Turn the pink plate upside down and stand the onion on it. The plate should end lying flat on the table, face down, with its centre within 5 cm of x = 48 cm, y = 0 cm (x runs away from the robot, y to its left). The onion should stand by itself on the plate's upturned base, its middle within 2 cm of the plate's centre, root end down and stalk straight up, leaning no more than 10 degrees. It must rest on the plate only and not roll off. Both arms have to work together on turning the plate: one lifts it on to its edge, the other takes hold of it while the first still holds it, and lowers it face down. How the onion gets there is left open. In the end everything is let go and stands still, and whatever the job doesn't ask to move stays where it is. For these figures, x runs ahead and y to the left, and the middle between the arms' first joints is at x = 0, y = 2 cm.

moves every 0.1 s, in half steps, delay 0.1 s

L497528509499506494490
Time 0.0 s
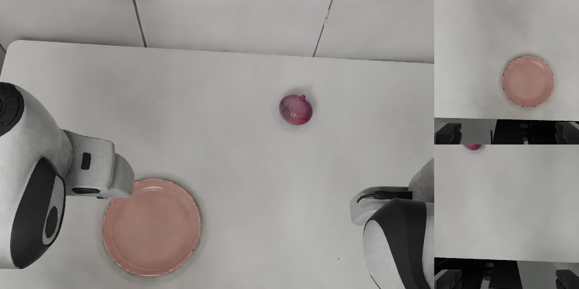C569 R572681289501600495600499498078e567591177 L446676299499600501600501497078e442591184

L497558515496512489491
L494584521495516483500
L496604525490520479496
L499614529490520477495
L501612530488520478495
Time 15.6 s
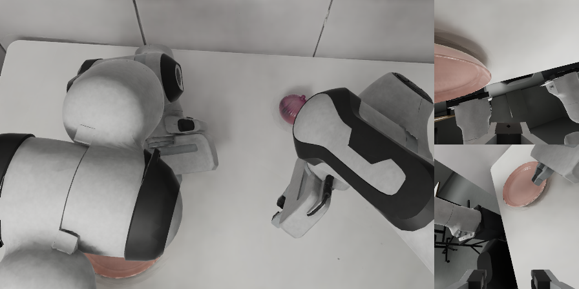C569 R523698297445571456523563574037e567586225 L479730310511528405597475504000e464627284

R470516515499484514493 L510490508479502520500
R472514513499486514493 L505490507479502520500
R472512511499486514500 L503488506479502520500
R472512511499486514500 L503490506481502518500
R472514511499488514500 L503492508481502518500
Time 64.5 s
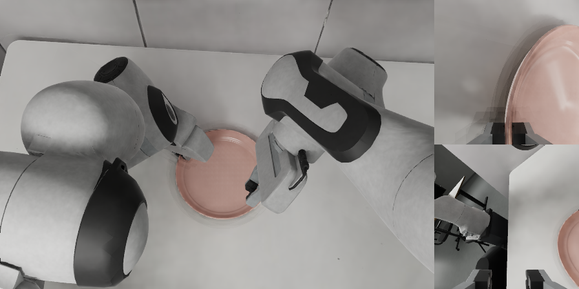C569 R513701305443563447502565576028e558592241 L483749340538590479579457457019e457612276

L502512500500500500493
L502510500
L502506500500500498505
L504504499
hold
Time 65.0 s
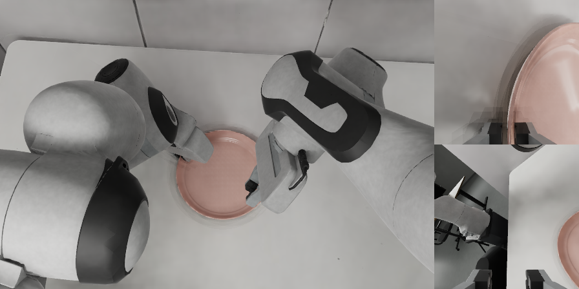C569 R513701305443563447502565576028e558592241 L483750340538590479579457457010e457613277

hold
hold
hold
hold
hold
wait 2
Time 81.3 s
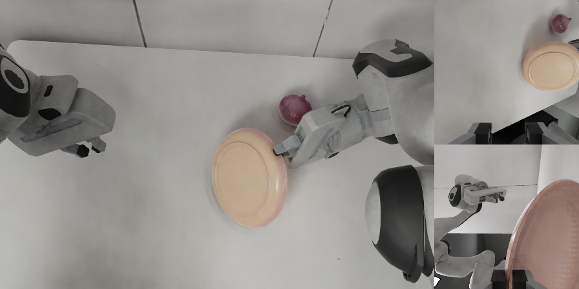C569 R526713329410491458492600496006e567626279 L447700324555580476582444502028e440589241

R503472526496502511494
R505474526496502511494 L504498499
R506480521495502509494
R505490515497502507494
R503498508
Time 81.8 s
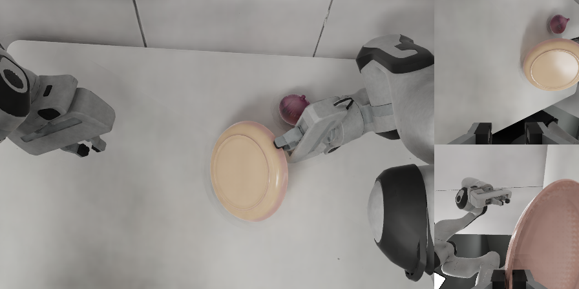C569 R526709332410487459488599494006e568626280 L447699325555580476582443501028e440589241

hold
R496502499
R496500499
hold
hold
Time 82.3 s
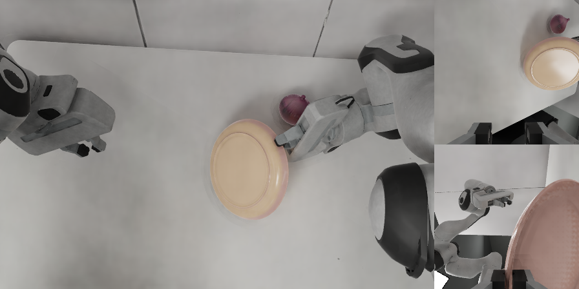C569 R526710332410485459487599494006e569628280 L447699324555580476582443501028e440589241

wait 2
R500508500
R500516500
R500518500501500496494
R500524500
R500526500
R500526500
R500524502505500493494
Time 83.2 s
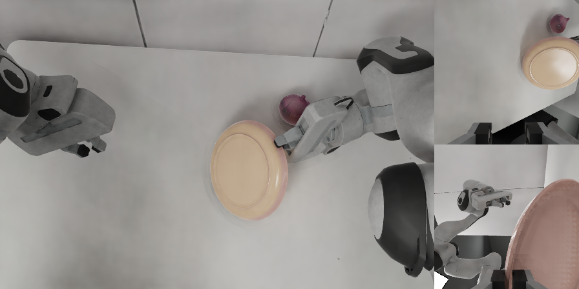C569 R526712332410486460487599493006e569628281 L447699324555580475582443501028e440589241

R500522502506500489494
R502518502513498479507
R504516499517498471500
R506512497520496462500
R507510493523496455500
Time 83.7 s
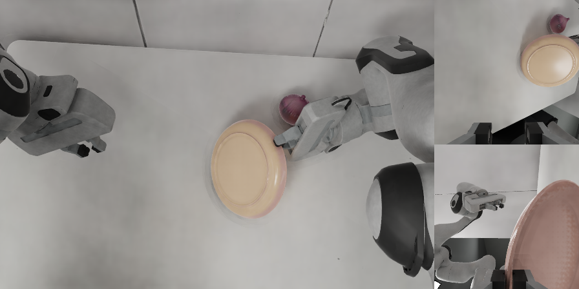C569 R526714334408494461495600497006e568627280 L447699324555580475582443501028e440589241

R508510486521496456509
R509510480519496458500
R510512476513496469500
R510512476508498478500
R512514476505498485500
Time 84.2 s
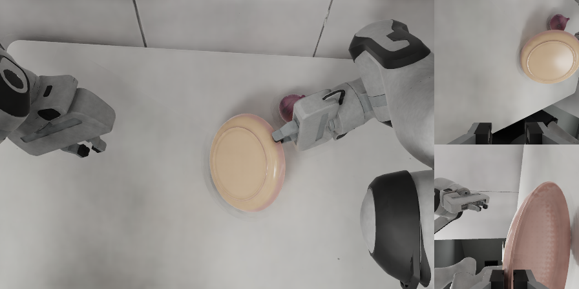C569 R526714336409513460512599506008e565621277 L447699324555580475582443501028e440589241

R512514476504498487500
R512514478504498487500
R510514478504496487500
R508512476504496489500
R502508479503496493500
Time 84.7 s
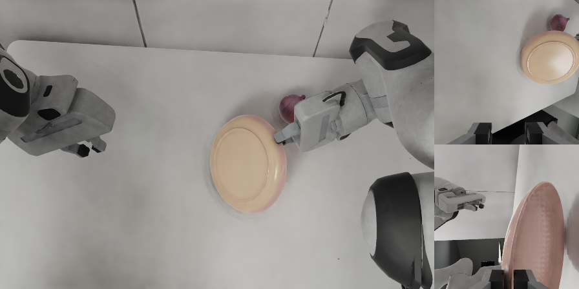C569 R528715335410517460516598506008e564620276 L447699324555580475582443501028e440589241

R500506486
R499504492
hold
hold
R503502504
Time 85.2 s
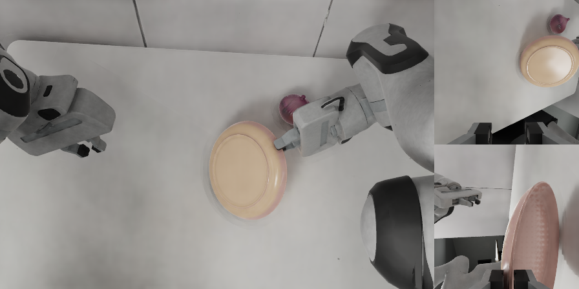C569 R527716332411519459518598507008e563618274 L447699324555580475582443501028e440589241

R503502504
R518518511508500486514
R535534516514500473500
R538542520518500464511
R534540520520500462500
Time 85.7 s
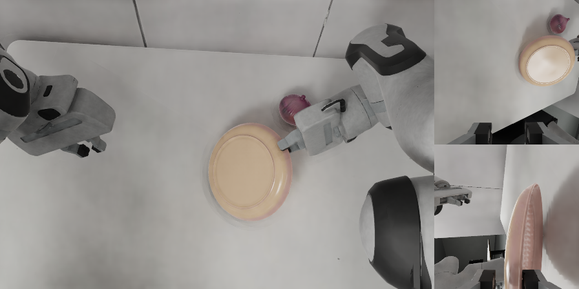C569 R532722334414533460530594513022e562618274 L447699324555580475582443501028e440589241

R519542515519500460516
R508542509519502460516
R494542501518502462522
R489538496515502469515
R486530492512502474508
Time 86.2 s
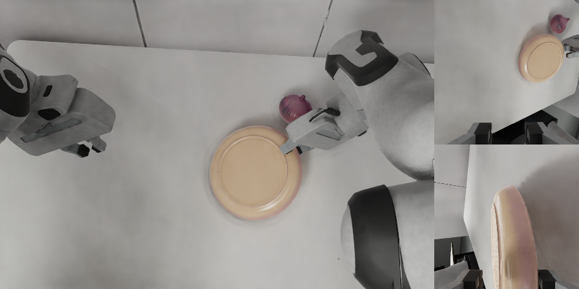C569 R535734336428561466555580525052e557617272 L447699324555580475582443501028e440589241

R491512494507502484500
R493506497505502491510
R496502501503504493510
R498502502503504495507
R496504501501504496500
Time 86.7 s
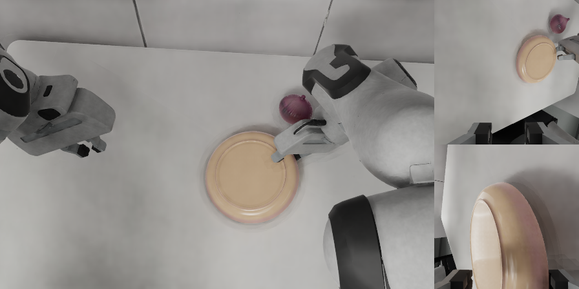C569 R535740335435570469563572529061e553616271 L447699324555580475582443501028e440589241

R494502501
R492504501502502498500
R492506501501502496500
R490506502501502496500
R490502502
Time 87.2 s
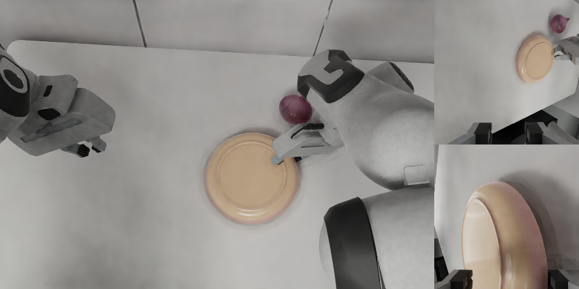C569 R535742335438573471566568531061e552616271 L447699324555580475582443501028e440589241

R490498502
R492494503
R495494505
R495492505
R495492505
R495492505
R495492505
R495492505
R495492505
R495494505
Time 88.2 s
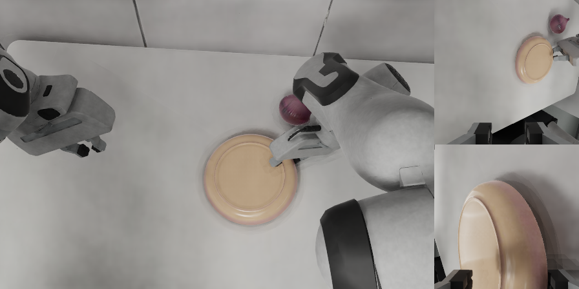C569 R534743335439573471567568531061e551616270 L447699324555580475582443501028e440589241

R497494507
R497496507
R499498504
hold
hold
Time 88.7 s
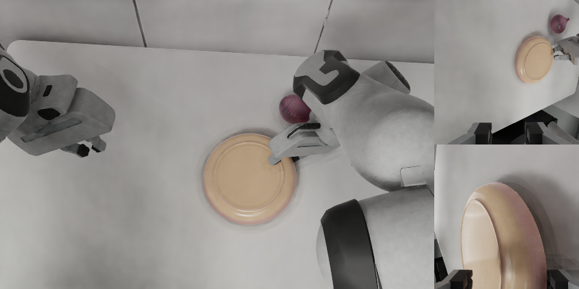C569 R534742335438573471566568530061e551616270 L447699324555580475582443501028e440589241

hold
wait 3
R504502501
R509502505
R518502507
R524502510
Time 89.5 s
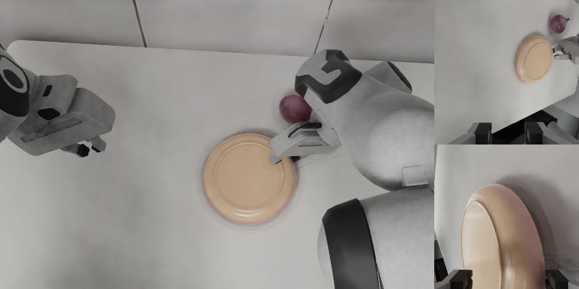C569 R534742336437573472567569529061e552616270 L447699324555580475582443501028e440589241

R527504514
R529506513
R529488513506492491500
R527472514511488480500
R522450518517478473517
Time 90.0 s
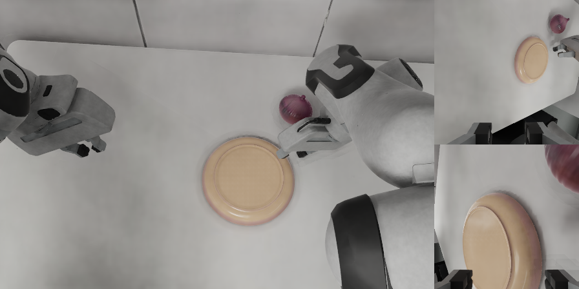C569 R539740339437573474567568530061e553615270 L447699324555580475582443501028e440589241

R514430522520470466517
R508428535524466461508
R507434550526464461500
R512454567527464459500
R518472580527466457500
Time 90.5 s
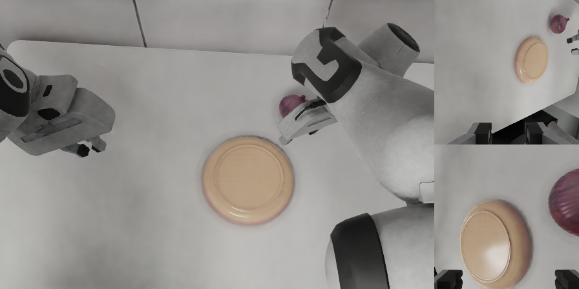C569 R540727346457587476570549551078e551610265 L447699324555580475582443501028e440589241

R521492586523468459500
R521508582520472464500
R519520574516478467500
R517534564513482471500
R516538554510484476500
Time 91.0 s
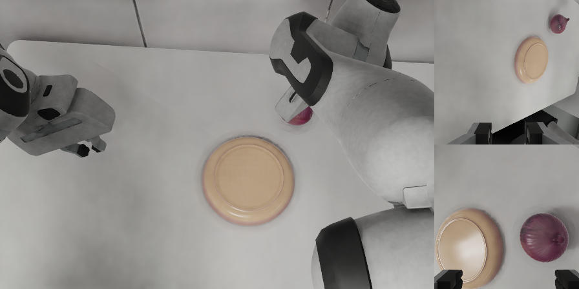C569 R542724359475595483569530566078e548612266 L447699324555580475582443501028e440589241

R512536545506486479500
R511532539507488481500
R510526535507488482500
R512524532505490483500
R512522530505490483500
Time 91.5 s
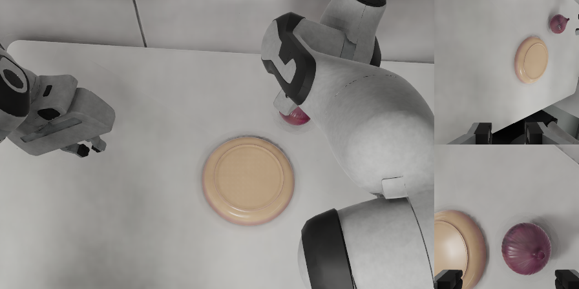C569 R543727364480597485568525569078e546616269 L447699324555580475582443501028e440589241

R512522530505490483500
R511520527505490485500
R508518521504492487500
R509516517504492487500
R509514515504492487500
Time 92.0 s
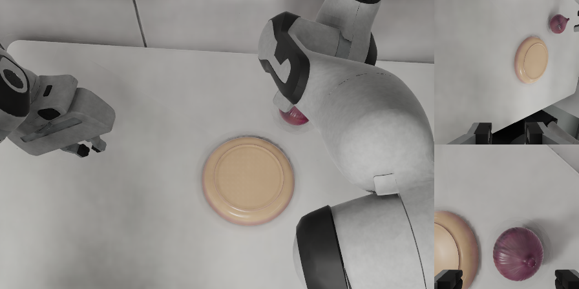C569 R543728367483597486567522571078e546618270 L447699324555580475582443501028e440589241

R508514513504492487500
R508512511502492487500
R506512509503494491500
R503510508501498494500
R501506504
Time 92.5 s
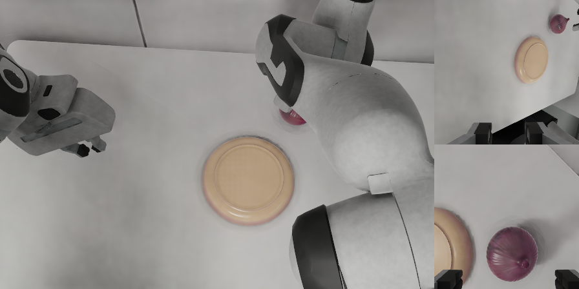C569 R544730368487598487566518573078e545619271 L447699324555580475582443501028e440589241

hold
hold
R500496498
R502496498
R500496498
